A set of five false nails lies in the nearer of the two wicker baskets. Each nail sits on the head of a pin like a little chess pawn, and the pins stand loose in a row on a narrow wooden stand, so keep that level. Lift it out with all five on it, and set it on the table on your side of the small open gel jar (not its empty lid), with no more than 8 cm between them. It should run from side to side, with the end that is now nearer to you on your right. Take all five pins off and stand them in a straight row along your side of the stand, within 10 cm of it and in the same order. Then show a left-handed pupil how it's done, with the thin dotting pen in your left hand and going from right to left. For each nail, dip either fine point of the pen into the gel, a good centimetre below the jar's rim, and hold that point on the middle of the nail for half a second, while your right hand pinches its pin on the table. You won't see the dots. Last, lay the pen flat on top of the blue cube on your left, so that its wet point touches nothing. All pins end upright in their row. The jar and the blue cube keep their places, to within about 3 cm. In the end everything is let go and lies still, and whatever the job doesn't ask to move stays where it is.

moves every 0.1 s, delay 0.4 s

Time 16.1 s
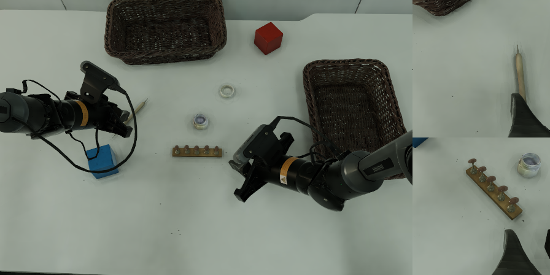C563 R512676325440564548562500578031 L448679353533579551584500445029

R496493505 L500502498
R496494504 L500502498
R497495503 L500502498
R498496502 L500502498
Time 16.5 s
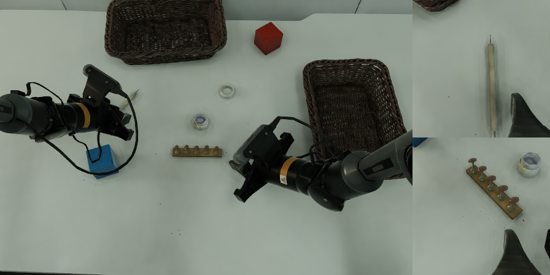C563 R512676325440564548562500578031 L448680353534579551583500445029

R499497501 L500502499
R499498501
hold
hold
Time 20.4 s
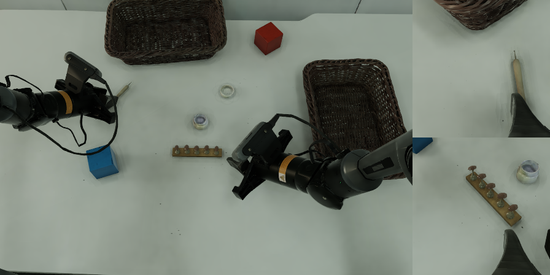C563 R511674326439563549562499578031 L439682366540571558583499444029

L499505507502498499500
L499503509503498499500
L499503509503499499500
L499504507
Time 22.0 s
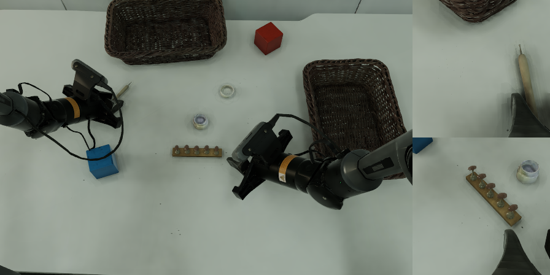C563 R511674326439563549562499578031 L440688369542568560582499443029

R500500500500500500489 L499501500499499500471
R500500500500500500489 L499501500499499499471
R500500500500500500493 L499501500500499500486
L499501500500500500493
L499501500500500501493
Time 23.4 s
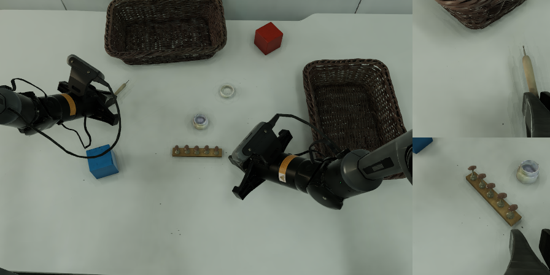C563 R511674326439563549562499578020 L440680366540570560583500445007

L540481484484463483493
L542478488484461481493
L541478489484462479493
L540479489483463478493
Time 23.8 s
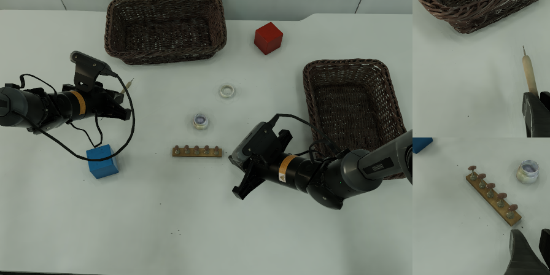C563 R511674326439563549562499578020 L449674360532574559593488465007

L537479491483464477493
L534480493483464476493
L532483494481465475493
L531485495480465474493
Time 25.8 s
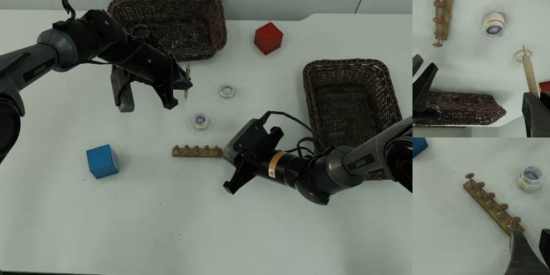C563 R505678330439561551563499577020 L487655356560579516463509593007

R499507497 L497503501498498499493
R500506497 L499501501
R501505498
R501505498
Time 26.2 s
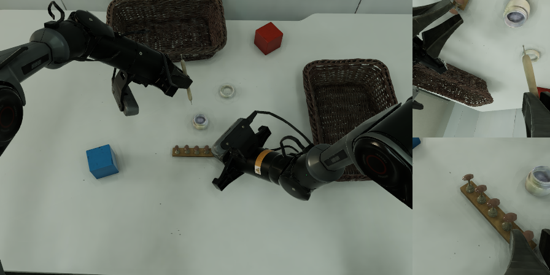C563 R501683333439561550563499577020 L487656357568572511454530584007

R500505498
R500504499
R500502499
hold
hold
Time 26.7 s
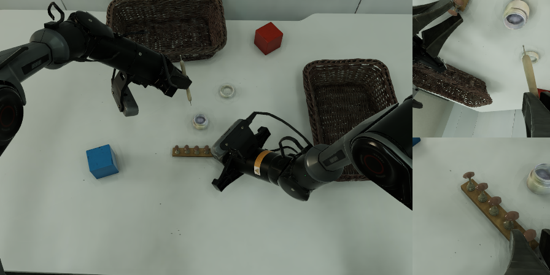C563 R502684333440562550563499578020 L487656357568573511454530583007

hold
hold
hold
R500500500500500500486
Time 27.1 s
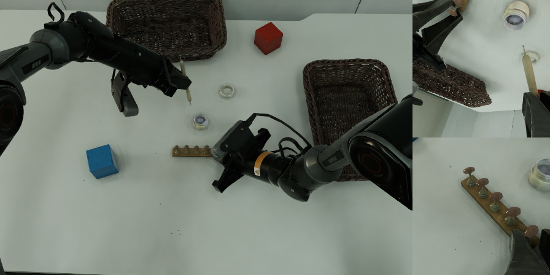C563 R502685332440562550563499578020 L487657357568572511453531583007

R500500500500500500486
R500500500500500500494
hold
R503495498500502499500
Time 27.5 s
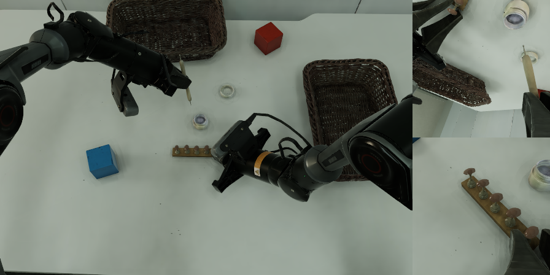C563 R502684332439562550563499578012 L487657358568572512453531583007

R507489496500503499500
R511488489500510500500
R514489484501516501500
R519495476501523500500
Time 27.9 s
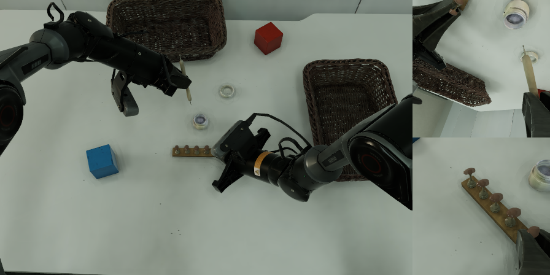C563 R502684332439562550563499578008 L487657358568572512453531583007

R523497473501528500500
R522503478500525500500
R520509484499520500500
R511510495500512501500
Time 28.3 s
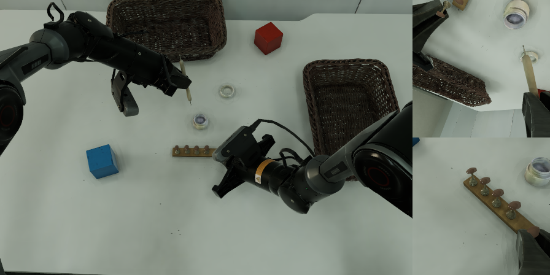C563 R504682327446562557572498569008 L487657358568572511453531583007

R505512502500506502500
R501510500499502501500
R498507497498501501500
R498504497
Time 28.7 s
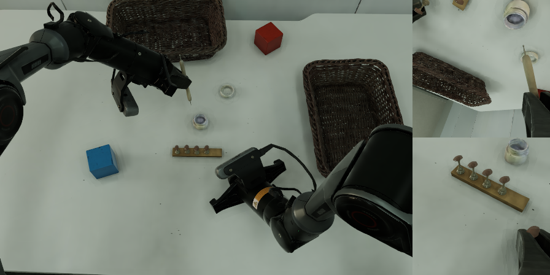C563 R509683321461561568586497552008 L487657358568572511453531583007

R499502497
R500502498
hold
hold
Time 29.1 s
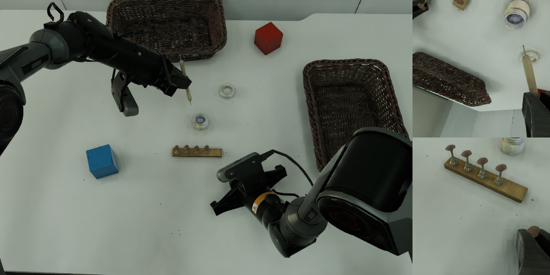C563 R509686320461562568586498551008 L487657358568572511453531583007

hold
hold
R501501500499500500513
R501501500499500500513
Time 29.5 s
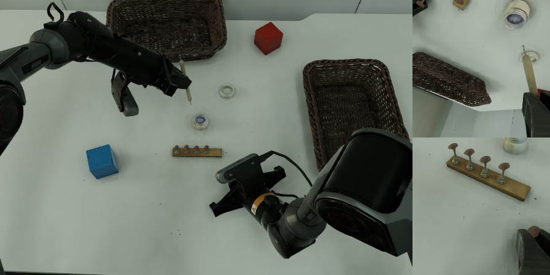C563 R509686320461562568586498551008 L487657358568572511453531583007

R505490498499500499508
R510478496499501498500
R503472504501496499500
R493474513502491499500
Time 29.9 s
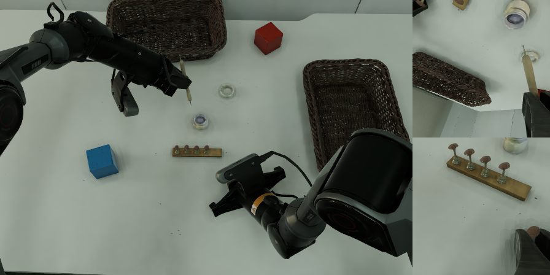C563 R509686320461562568586499551019 L487657358568572511453531583007

R481486524501481499500
R472494532500473499500
R471501531501473499500
R475508524501477499500
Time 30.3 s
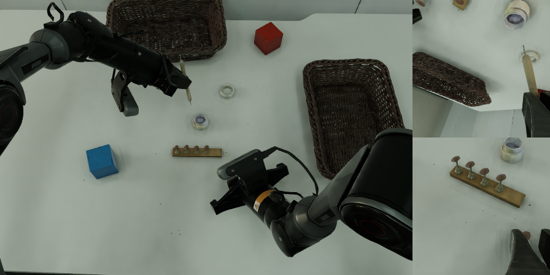C563 R509680321459562567585499553019 L487657358568572511453531583007

R481515515501486499500
R484518509502493500500
R492514503500497500500
R497509499499498499500
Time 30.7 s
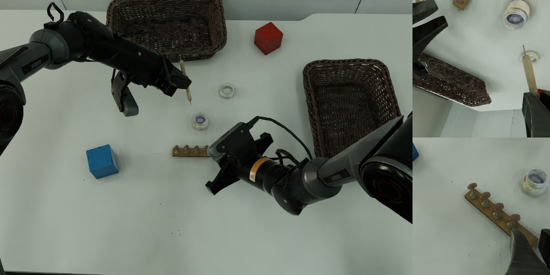C563 R500679331443562554568499573019 L487657358568572511453531583007

R499502499
hold
hold
hold
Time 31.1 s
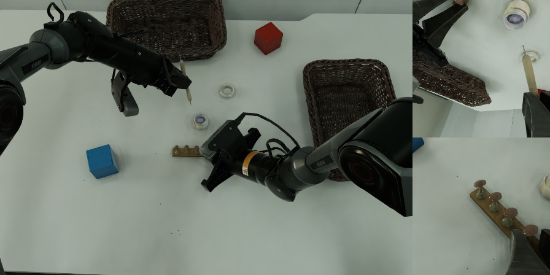C563 R496685332440563550564499577019 L487657358568572511453531583007

R499499501501499500486
R500499501501499500486
R500500501501500500495
hold
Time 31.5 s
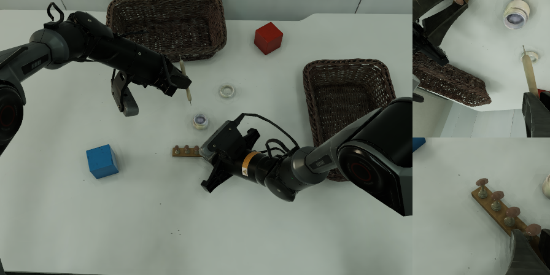C563 R496685332440563549563499578019 L487657358568572511453531583007

R503494498500502500500
R506488496500503499500
R508487489501510500500
R508488482502516501500
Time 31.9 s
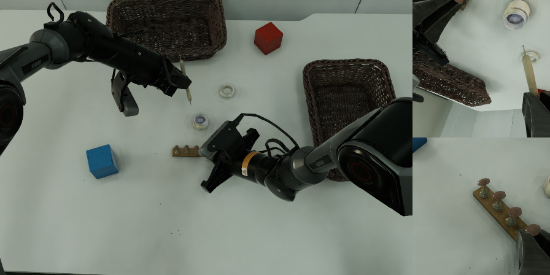C563 R496685332440563549563499578007 L487657358568572511453531583007

R511496474501523500500
R514501471501527500500
R510503478501524501500
R506503487502519503500
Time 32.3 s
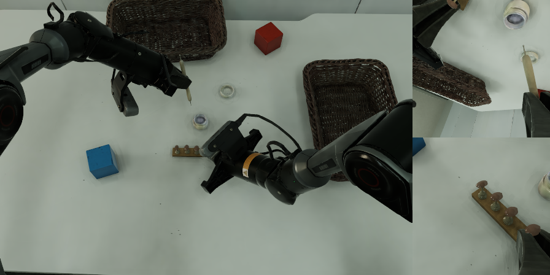C563 R497682329444563554569499573007 L487657358568572511453531583007

R505508496502511502500
R504511502502505501500
R500509500500501500500
R498507495499499500500
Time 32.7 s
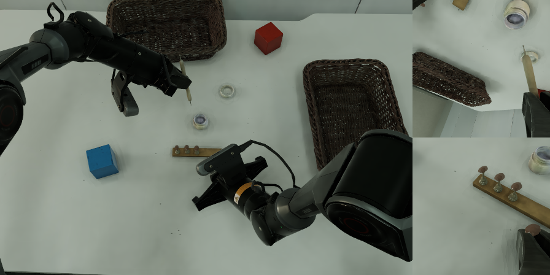C563 R499683321459562567585499553007 L487657358568572511453531583007

R497503496
R498502496
R498501497
R499501497
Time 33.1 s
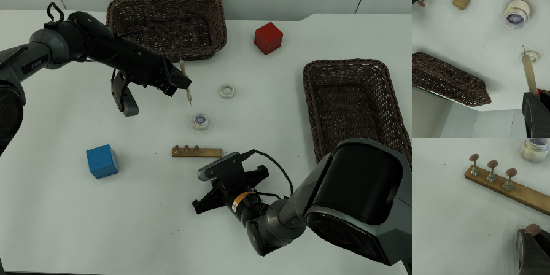C563 R500687321462562568587499550007 L487657358568572511453531583007

R499501497
R499501497
R499501497
R500501498
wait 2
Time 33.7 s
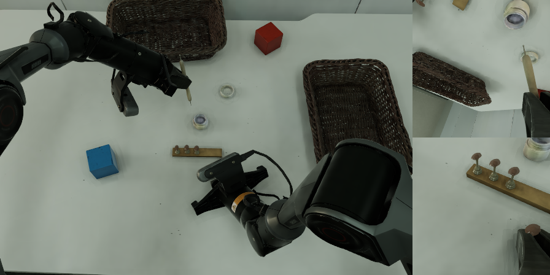C563 R500687320461562568586499550007 L487657358568572511453531583007

hold
R501501500500500499513
R501501500500500499513
R505489498499501499508
R510477496499502498500
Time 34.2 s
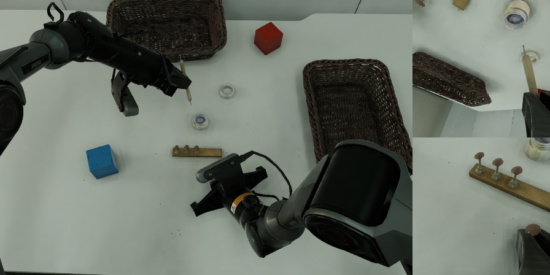C563 R500687320461562568586499551007 L487657358568572511453531583007

R503470504501497499500
R495470514502492501500
R486482525501482501500
R482492534501475500500
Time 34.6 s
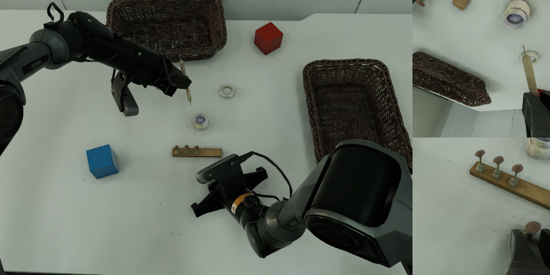C563 R500685319461563567586499551019 L487657358568572511453531583007

R480499533501475500500
R480505528501478500500
R485512520501486500500
R487514515502492501500
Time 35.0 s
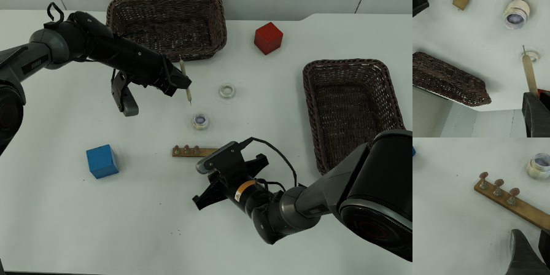C563 R498679325451563560577499564019 L487657358568572511453531583007

R492511507501497501500
R495505502500499500500
R496499502
R497496504
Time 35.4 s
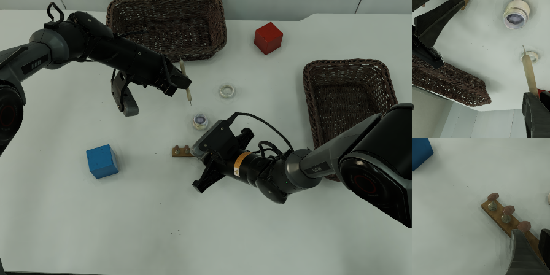C563 R492683331440563549563499578019 L487657358568572511453531583007

R498496504
R498497503
R498497503
R499497503
